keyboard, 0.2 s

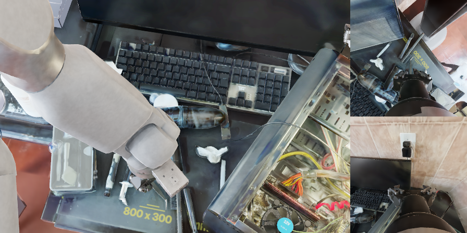R 375 685 490, 4 61 79, 100 -1 -5, 102. L -46 952 253, 0 100 0, -77 0 -64, 21. Camera 975, 0 91 40, 100 0 0

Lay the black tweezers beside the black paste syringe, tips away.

L> f6 x1
